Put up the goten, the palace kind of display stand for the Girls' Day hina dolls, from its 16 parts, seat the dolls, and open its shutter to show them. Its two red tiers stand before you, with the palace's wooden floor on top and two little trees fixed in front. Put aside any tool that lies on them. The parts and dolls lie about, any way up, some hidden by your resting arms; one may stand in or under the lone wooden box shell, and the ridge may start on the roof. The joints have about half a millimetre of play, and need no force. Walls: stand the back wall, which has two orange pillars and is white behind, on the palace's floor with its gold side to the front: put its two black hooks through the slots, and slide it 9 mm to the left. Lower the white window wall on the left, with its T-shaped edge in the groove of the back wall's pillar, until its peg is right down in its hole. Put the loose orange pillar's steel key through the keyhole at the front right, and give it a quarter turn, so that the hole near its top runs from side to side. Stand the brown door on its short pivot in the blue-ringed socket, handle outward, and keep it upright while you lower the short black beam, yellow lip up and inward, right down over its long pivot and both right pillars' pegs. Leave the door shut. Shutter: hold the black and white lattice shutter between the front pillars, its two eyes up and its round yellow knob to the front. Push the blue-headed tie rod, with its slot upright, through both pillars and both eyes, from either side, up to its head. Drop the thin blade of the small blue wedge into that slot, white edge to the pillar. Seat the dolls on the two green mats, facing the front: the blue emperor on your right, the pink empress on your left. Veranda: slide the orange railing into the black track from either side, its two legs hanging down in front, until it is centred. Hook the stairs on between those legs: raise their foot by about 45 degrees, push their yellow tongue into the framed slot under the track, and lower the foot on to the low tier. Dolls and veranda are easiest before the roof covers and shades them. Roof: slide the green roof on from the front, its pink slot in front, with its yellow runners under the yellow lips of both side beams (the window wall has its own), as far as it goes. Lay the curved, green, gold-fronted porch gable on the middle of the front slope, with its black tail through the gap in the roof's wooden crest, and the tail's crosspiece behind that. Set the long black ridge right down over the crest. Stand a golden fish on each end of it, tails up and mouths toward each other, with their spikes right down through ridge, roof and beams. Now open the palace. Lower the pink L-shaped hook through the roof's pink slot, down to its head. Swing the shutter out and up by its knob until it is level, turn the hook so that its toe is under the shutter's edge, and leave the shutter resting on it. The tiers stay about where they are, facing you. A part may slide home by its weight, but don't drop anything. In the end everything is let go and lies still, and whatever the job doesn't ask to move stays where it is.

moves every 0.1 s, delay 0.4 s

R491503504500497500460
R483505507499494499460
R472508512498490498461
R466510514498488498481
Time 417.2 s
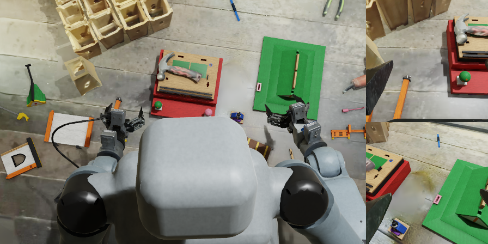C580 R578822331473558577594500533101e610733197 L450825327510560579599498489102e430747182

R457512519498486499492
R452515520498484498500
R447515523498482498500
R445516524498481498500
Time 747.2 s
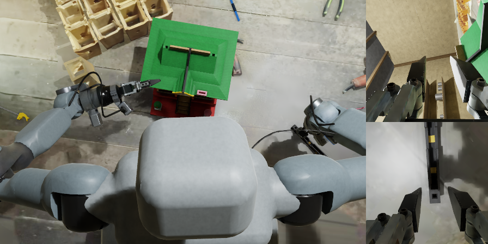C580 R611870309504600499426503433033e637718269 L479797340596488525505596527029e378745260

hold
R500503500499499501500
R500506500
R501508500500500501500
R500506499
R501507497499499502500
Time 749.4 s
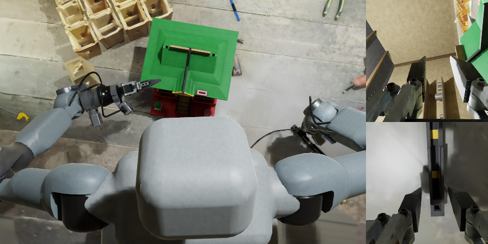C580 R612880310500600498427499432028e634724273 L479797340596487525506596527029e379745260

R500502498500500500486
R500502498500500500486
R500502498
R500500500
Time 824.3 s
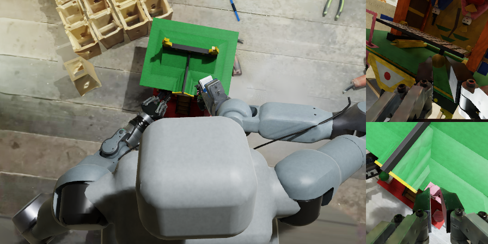C580 R513821336476586545588500547012e620739290 L488834344564510577426535557016e401765230

hold
hold
R499499500500498500500
R499498499500497500500
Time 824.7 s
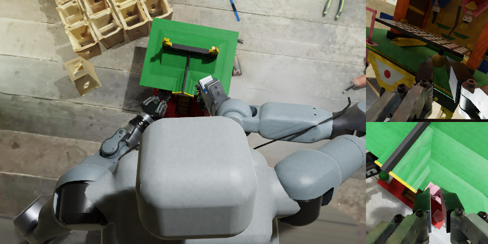C580 R513821336476586545588500547012e620739290 L488833344563509577426534557016e402766229

R499498500500490500500
R499498500500483500500
R501500500500480500500e512469509
R502500500500480499500e510468512
R502501500500480499500
R502501501500481499500
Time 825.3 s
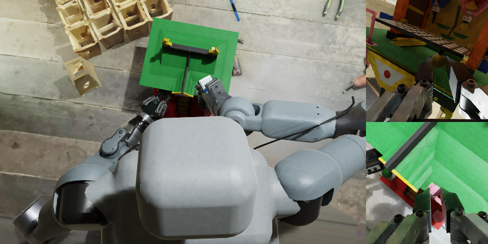C580 R512821336470586541581500559012e622735291 L488833344563509577426535557016e402766229

R503501502500481499500
R503501502500481499500e501474514
R503501502500481500500e499473517
R503501502501481499500
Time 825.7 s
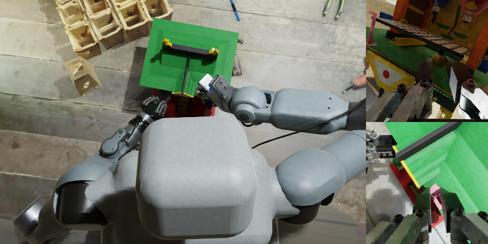C580 R512820335459586530560500580012e626724295 L488833344563509577426535557016e402766229

R502501502500481499500
R501500502500481500500
R501500503500481500500
R501500502500481499500e490484519
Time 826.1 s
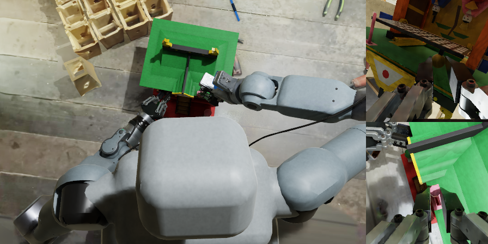C580 R512821335452586516532500595012e626715300 L488833344563509577426535557016e402766229

R501500502501481499500e488484520
R501500502501480500500
R501501502500480500500
R501501503500481500500
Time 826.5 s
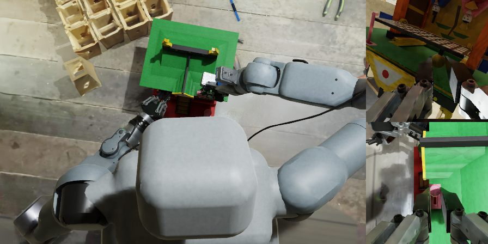C580 R512820335449586504508500600012e623710304 L488833344563509577426535557016e402766229

R501501503500481499500
R501500503500481499500
R501500503501480500500e485500515
R501500503501480500500e485502513
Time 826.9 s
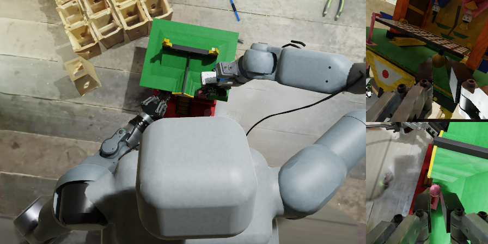C580 R512820335450586490479500598012e618706312 L488833344563509577426535557016e402766229

R500500503500489500500
R499500503
R499500503
R499500502
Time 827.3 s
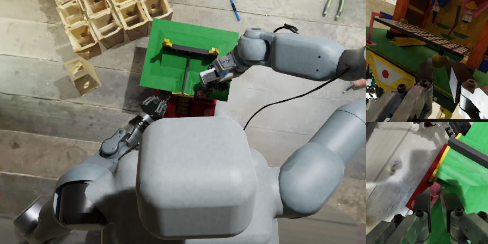C580 R513821335456586476452500588012e613705317 L488833344563509577426535557016e402766229

R499499502
R499499503
R499499503
R499499502
